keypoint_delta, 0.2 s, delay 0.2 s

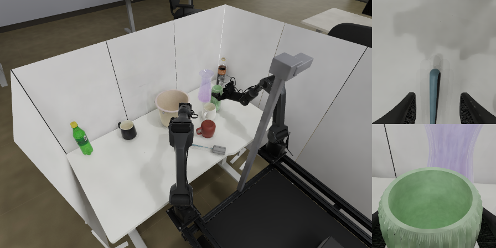R 205 902 1156, -69 28 67, 69 0 72, 72. L -5 967 821, 0 100 -1, 18 1 98, 38. Camera 1049, 0 72 69, 100 0 0

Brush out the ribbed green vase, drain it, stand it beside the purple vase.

R501510501524503522477502475 L500500500501500504499500496
